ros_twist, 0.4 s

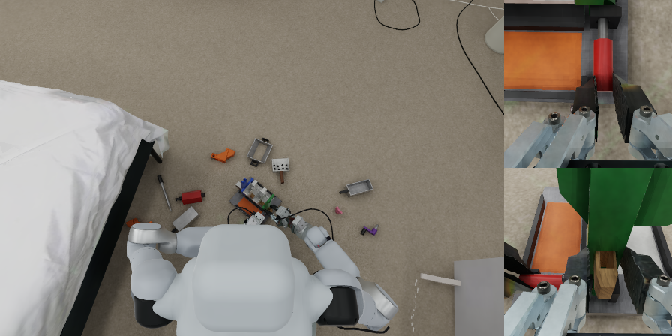R 359 -86 67, 54 68 -49, 78 -62 -1, 26. L 301 -48 28, 42 -31 -86, -61 -79 -2, 15. Camera 43 -14 1495, 34 0 -94, 1 -100 0

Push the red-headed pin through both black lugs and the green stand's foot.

right_twist: {linear: {x: -0.003, y: 0.003, z: 0.001}, angular: {x: 0.00, y: 0.00, z: 0.00}}
right_gripper: {position: 0.013}
left_twist: {linear: {x: 0.007, y: -0.004, z: 0.000}, angular: {x: 0.02, y: -0.04, z: -0.04}}
left_gripper: {position: 0.000}
